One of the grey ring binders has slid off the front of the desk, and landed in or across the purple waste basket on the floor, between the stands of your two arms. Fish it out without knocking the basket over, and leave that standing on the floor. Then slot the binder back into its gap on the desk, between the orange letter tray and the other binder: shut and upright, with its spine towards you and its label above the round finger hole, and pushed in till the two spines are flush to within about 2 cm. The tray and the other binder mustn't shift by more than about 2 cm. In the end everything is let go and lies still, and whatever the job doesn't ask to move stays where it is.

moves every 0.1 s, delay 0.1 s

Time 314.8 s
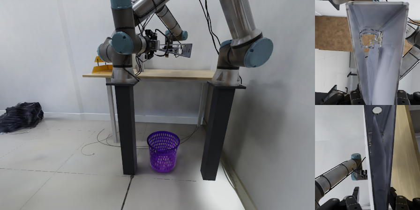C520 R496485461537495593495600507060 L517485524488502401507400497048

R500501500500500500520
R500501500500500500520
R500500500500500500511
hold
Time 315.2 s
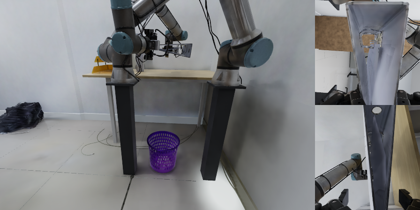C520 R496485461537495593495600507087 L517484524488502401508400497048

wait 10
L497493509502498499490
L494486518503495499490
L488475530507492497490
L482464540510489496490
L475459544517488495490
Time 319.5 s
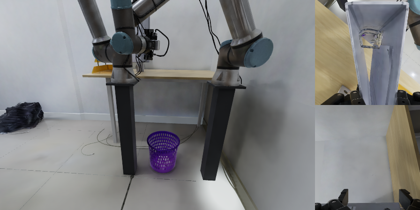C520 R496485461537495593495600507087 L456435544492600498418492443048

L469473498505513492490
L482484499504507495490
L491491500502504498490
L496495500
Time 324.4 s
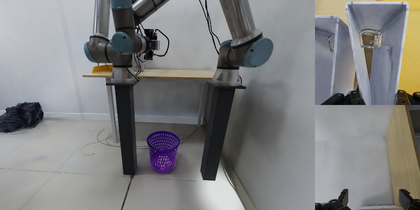C520 R496485461537495593495600507087 L434460628497600509400497503048

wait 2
L500499498
L500499498
L501502500
L501504501500501499490
L501505503
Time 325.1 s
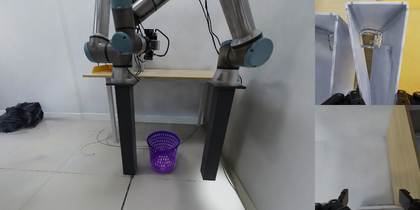C520 R496485461537495593495600507087 L434460628497600508400497503048

L501505504
L501505504
L501505504
L500504503500501500515
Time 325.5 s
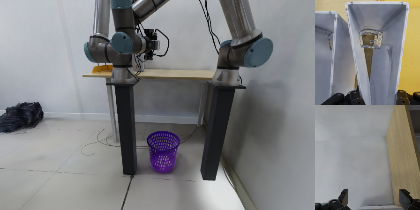C520 R496485461537495593495600507087 L434461629498600509400498504048

L500503502500501500515
L500502502500500500515
L500502501500500500515
L500501501500500500515
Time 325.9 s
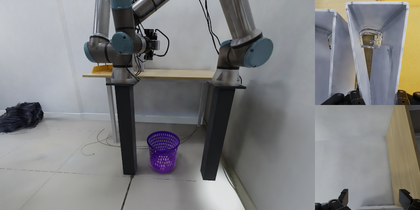C520 R496485461537495593495600507087 L434461629498600509400498504053

L500501501500500500505
hold
hold
hold
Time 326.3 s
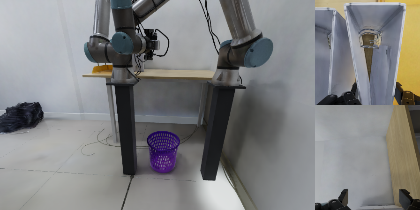C520 R496485461537495593495600507087 L434461629498600509400498504063

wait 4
L500489499502500500500
L500478499503500500500
L500462495506500500500
L499449492509500499500
L498437481510500499524
L497428470510500499524
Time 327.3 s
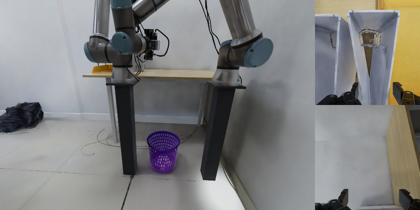C520 R496485461537495593495600507087 L434454629499599513400498504063

L498442473508500499524
L498459479505500500524
L499477487503500500518
L500488493
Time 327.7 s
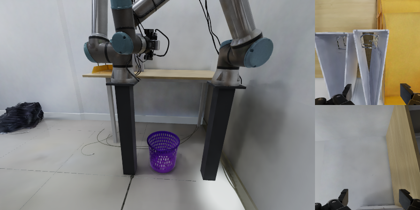C520 R496485461537495593495600507087 L434439623499598520400498504086

L500495496
L500498497
L500499498
hold
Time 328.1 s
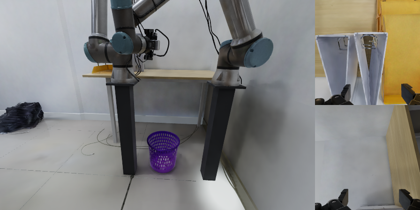C520 R496485461537495593495600507087 L434438622499598521400498504087

hold
hold
hold
hold
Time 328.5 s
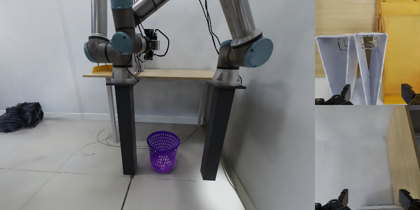C520 R496485461537495593495600507087 L434438621499598521400498504087

hold
hold
hold
hold
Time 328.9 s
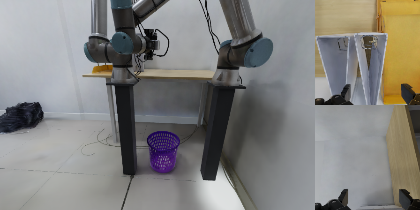C520 R496485461537495593495600507087 L434438621499598521400498504087

hold
hold
hold
hold
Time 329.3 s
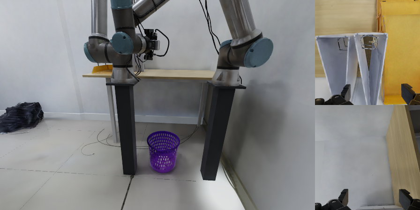C520 R496485461537495593495600507087 L434438622499598521400498504087

done
